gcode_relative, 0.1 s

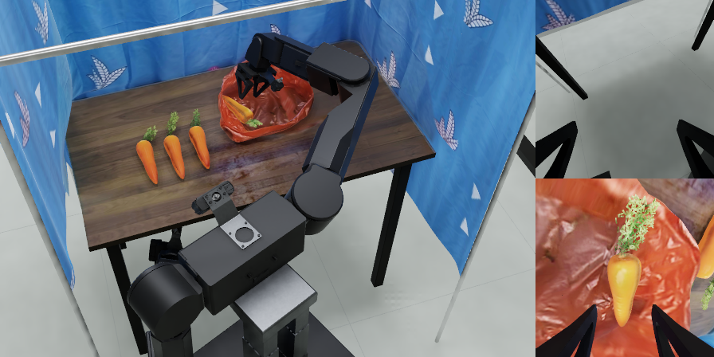R 602 -413 85, 4 37 -93, 5 93 37, 52. L 494 -43 -226, 64 -55 -53, -71 -69 -13, 99. Base. Camera -553 495 1400, 50 -42 -76, -65 -76 0

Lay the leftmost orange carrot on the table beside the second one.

T1 G91 G1 X-0.2 Y1.1 Z-2.5 A-0.1 B0.1 C-0.2 S52.5
